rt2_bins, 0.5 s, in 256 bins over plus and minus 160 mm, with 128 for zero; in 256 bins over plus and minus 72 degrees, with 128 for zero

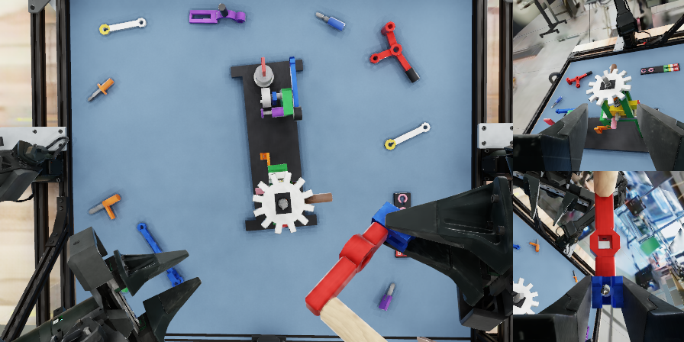R -47 -102 442, 11 95 -29, 65 15 75, 20. L -123 100 316, 41 -82 -41, -89 -26 -38, 38. Camera 4 2 697, -2 3 -100, 0 -100 -3

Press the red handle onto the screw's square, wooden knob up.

0 128 162 46 82 156 123 255 128 128 128 128 128 128 131
